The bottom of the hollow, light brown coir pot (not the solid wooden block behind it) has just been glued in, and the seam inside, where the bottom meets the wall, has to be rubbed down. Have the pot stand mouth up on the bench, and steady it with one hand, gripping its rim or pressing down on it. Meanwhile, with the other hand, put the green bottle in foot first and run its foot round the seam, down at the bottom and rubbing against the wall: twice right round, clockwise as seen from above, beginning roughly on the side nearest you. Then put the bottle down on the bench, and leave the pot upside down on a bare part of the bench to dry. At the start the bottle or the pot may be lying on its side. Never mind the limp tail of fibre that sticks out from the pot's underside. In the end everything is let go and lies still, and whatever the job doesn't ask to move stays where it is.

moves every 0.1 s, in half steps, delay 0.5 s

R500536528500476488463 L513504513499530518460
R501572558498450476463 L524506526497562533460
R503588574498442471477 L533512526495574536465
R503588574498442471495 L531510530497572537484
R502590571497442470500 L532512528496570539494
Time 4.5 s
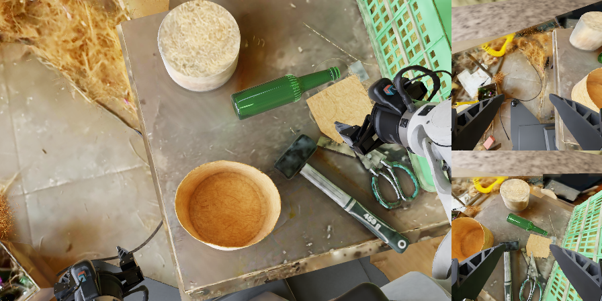C578 R556736317462583541570497571083e602682219 L443760254476581554592502539083e491684152

R504588572497444470500 L530510527497570540500
R504588572498444471500 L532510528501570542500
R503586574498444471500 L529510529504568544500
R502584575498444471500 L530512527506568545500
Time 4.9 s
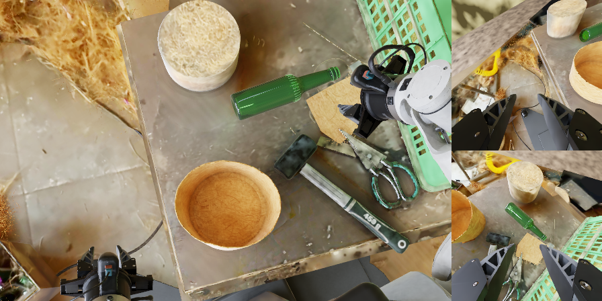C578 R556750328464589527541489591047e610683240 L448761259482577562597525498038e476682149

R503582578499444469500 L528512528506566545500
R500548547498468483500 L528512528508564546500
R499512518499494495500 L528510528511564548500
R502500504 L528510528513562549500
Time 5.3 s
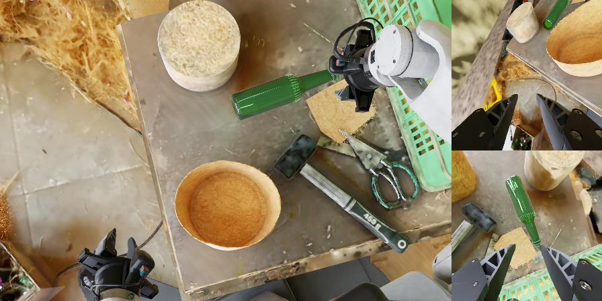C578 R556769342475596513496486599047e607682268 L455762265492573568571552452034e457679151

L527510530516560549500
L527510530519560551500
L526512527521558552500
L526512527521556552500
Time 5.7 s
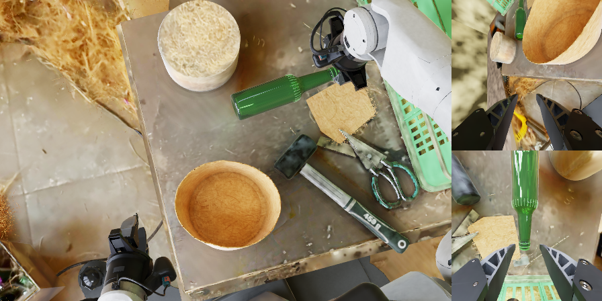C578 R557782353487599506465490593047e593683285 L461764271503567574519572433034e447679158

L528510528522556553500
L527510530526554555500
L527510530529552554500
L528510531530550555500
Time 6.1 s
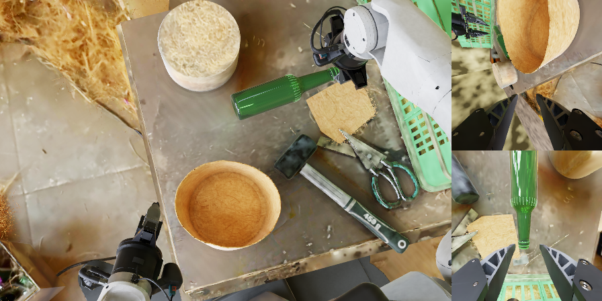C578 R557782354488599506465490593047e593682285 L468765278514560579461576448034e441681165

L527510530532548556500
L527510530533548554500
L527512530533548554500
L513508517517526531500
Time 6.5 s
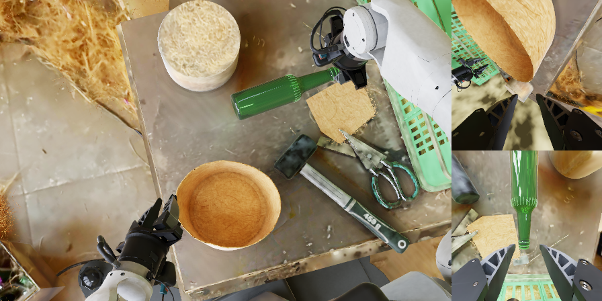C578 R557782353488599506465490593047e593682285 L474767284524553581419557487034e439683174

L500504504503506506500
hold
hold
hold
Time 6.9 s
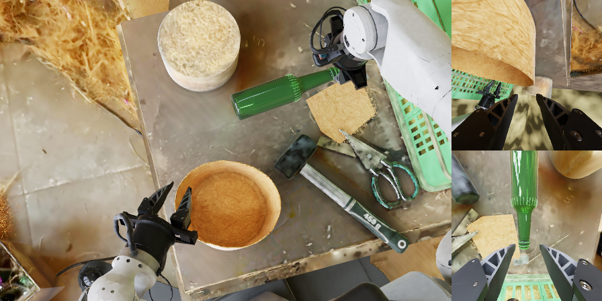C578 R557782353488599506465490593047e593682285 L481769290535545583406517530034e439685182

hold
R497528501
R494556499500502500500
R495562497 L507518509
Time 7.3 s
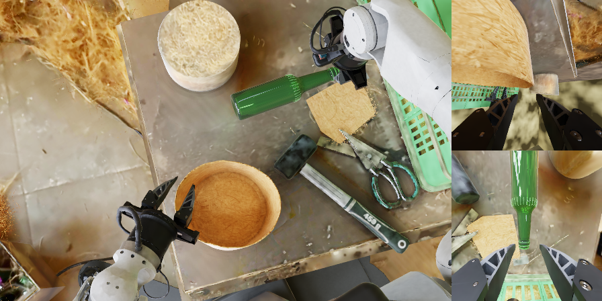C578 R557782353488599506465490593047e593682285 L482769291537544582408508537034e439686185

R499552502 L512536514
R501548503 L513540513
R501548503 L503538506
R501528503500502500460 L498522503499500502466
R502506504500502500460 L499506502499500502466
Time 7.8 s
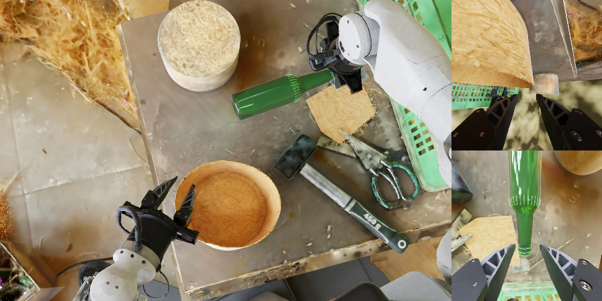C578 R556789353488599506466490593047e587684286 L482770291537544582408508537034e439687186

R502498504500502500468 L502500501500500500480
R502498501500500500473 L500500500500500500494
R502500501500500500473 L500500500500500500494
R501500503502500501472 L502500501500500500494
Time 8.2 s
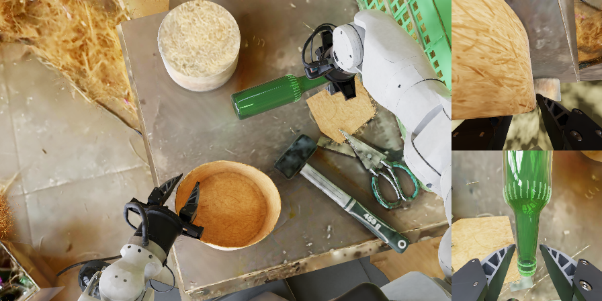C578 R555798353488599506465490593047e577685289 L483776294537543582408509537034e444690191

R497460505498496499490
R490422508493492496490
R473406522494486499490
R461410526496484500490
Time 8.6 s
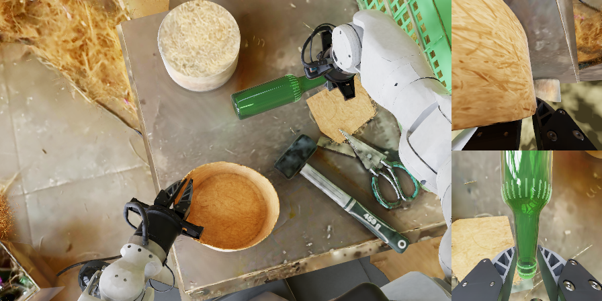C578 R555799353488599506466490594029e576684290 L483777294537544582408508537007e444690191

R453414533498480496490
R446418536501476491490
R436424534508470486490
R429430530513466482490
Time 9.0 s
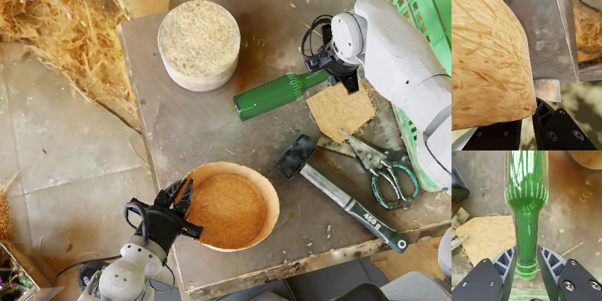C578 R555790353491600501462495592029e581683290 L483777294537544582408508537007e444690191

R421438523519462479490
R420442522526460476490
R419448511528458477490
R420454502527456481490
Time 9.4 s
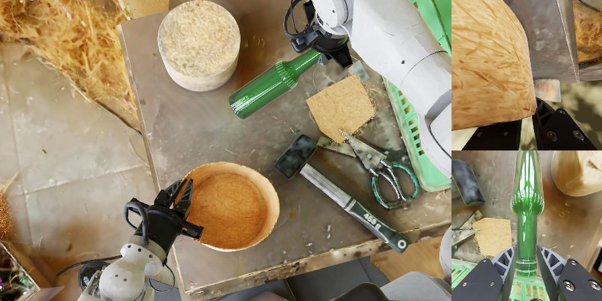C578 R546773358498600498448500585029e581680294 L483777294537544582408508537007e444690191

R423460492526454483490e492492509
R426464487527454486490e497492510
R434466482529452487490
R441472474528452491490
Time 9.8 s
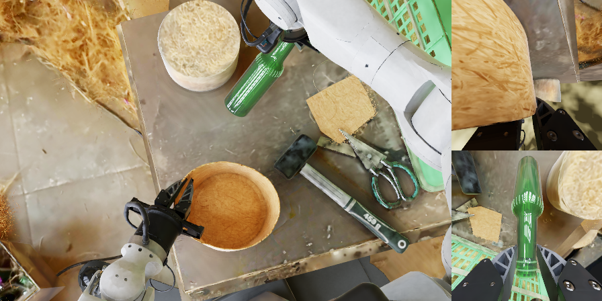C578 R534763362512599512429500571028e575679297 L484777294537544582408508537007e444690191

R446478466526450495490
R456482460526450495490
R464484455526452499490
R468488451525450501490
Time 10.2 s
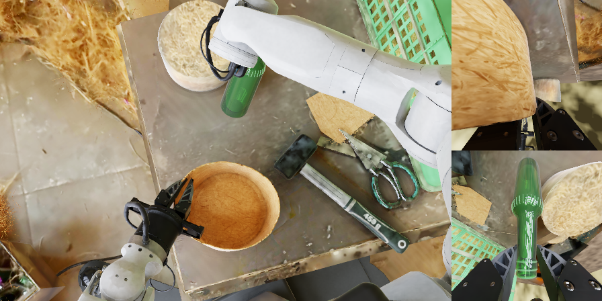C578 R517754361517590539408500540028e573678298 L484777294537544582408508537007e444690191

R480490451524450503490
R487492451521450503490
R498488452520450505490
R501484454519450507490
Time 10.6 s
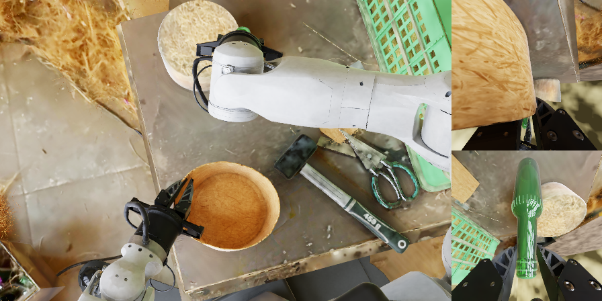C578 R507749355503579561400499506028e579678297 L484777294537544582408508537007e444690191

R503462463515452506490
R501440470511452504490
R497404485507450504490
R497380494503452502490
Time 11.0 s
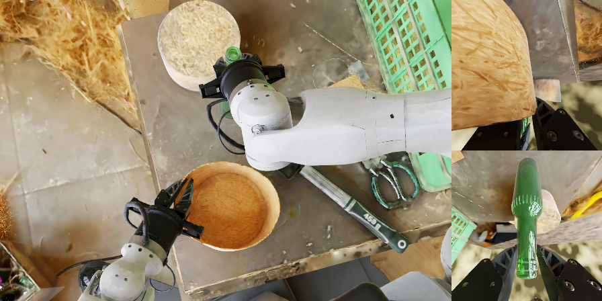C578 R502746345476567570405499469028e591674296 L484777294537544582408508537007e444690191

R495380485503454502490
R492390470502454504490
R497430433502456504490
R500458409503458502490
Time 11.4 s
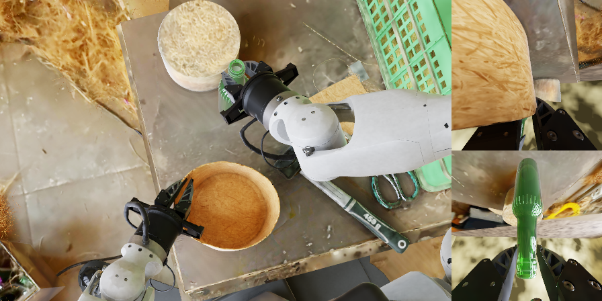C578 R502737337449559562423500436028e605663295 L484777294537544582408508537007e444690191

R499490379500458500490
R503504369500458500490
R504508363497458501490
R506508364497458501490
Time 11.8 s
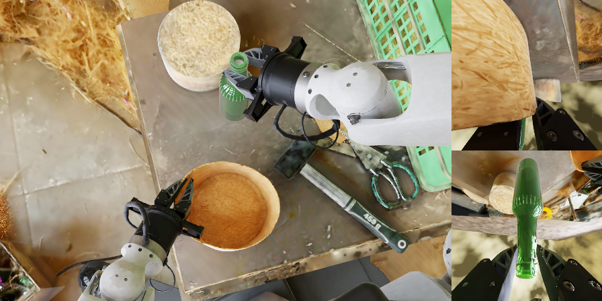C578 R502717330430558541450500414028e617645294 L484777294537544582408508537007e444690191

R504508363497458501490
R506508364498458499490
R503502420497476501490
R499498474497494501490
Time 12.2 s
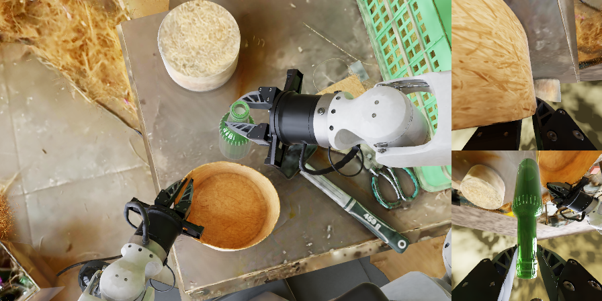C578 R501714310421558521475501403028e621639291 L484777294537544582408508537007e444690191

hold
hold
hold
hold
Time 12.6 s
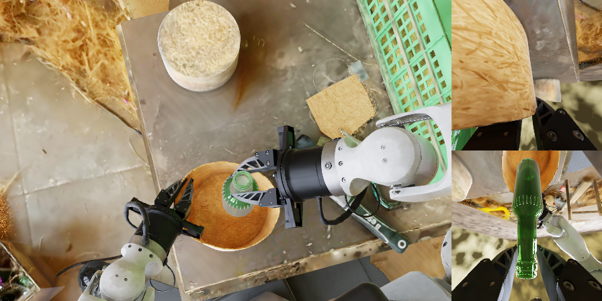C578 R503716280419558494508500400028e622639289 L484777294537544582408508537007e444690191

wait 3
R496538500501500498490
R491576499500498496490
R495596497498498492490
R496592495498498492490
R501580494497500494490
R504568493497500494490
R508556491494500494490
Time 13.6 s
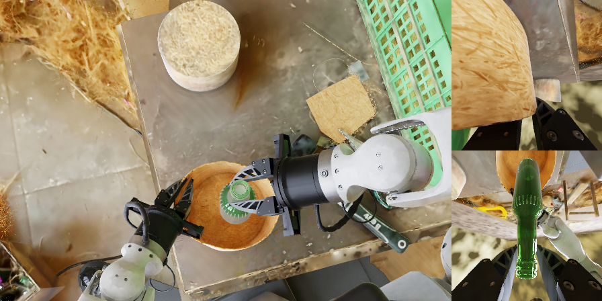C578 R502718279419558493509501400028e622641290 L484777294537544582408508537007e444690191

R509546489494500494490
R506534485487500495490
R499522481480500495490
R487508490482500503490
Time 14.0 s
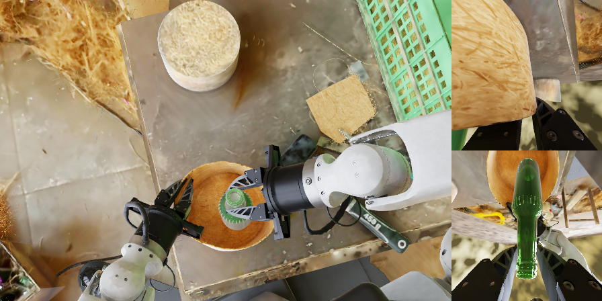C578 R500737277422562491511498401028e615653293 L484777294537544582408508537007e444690191

R478500501484502511490
R478498506489502519490e494522490
R483500513494502522490e495524488
R489504515501504522490
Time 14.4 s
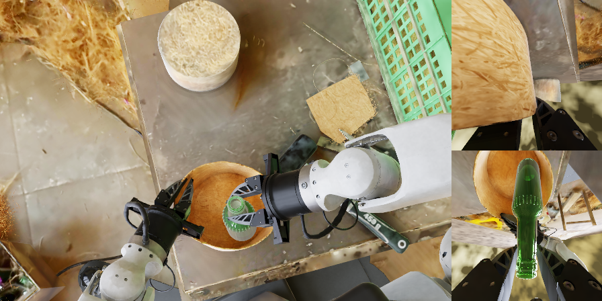C578 R501745275424563486510491401028e612657293 L484777294537544582408508537007e444690191

R490502513508504521490
R498502515512504523490
R508502518514504524490
R513506517521504519490
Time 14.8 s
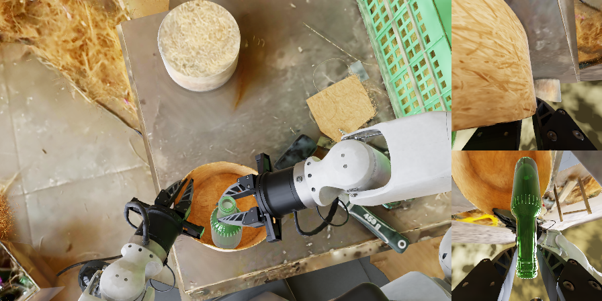C578 R497745275418553481511483402028e611661292 L484777294537544582408508537007e444690191

R515506511527504513490
R510504503528504503490
R504504500530504497490
R500500500526504487490
